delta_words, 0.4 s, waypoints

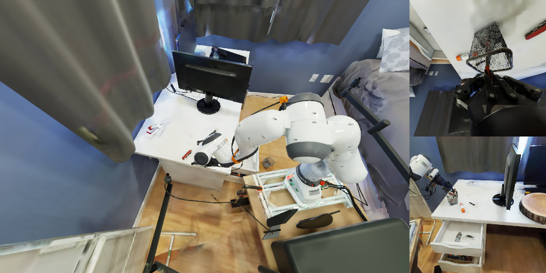R 25 921 568, 12 69 71, -99 3 14, 10. Camera 1046, 0 84 55, 100 0 0

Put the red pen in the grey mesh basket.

R left 22 down 1 near 1 tipaway 2 ccw 1 tipleft 2 close 10
